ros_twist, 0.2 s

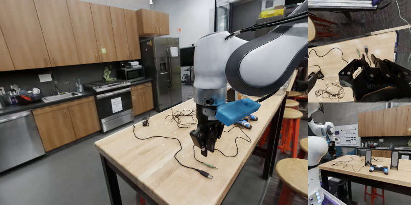R 321 203 97, 1 -1 -100, 2 100 -1, 30. Camera 62 558 399, 80 -52 -30, -56 -82 -8

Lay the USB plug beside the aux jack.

twist: {linear: {x: 0.000, y: 0.003, z: 0.001}, angular: {x: 0.00, y: 0.00, z: 0.00}}
gripper: {position: 0.030}
